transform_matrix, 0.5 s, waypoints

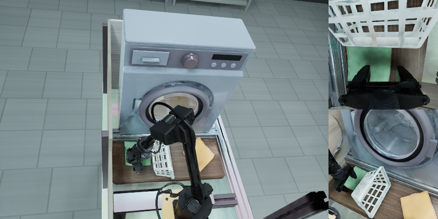R 214 133 31, 26 -10 -96, -97 -1 -26, 46. Camera -201 250 915, 58 -22 -79, -13 -98 18
matrix: -0.015 -0.966 0.258 0.214 -0.994 -0.013 -0.105 0.133 0.105 -0.258 -0.960 0.031; gripper: 0.046

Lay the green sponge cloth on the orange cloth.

matrix: -0.015 -0.967 0.256 0.215 -0.994 -0.012 -0.106 0.133 0.106 -0.256 -0.961 0.016
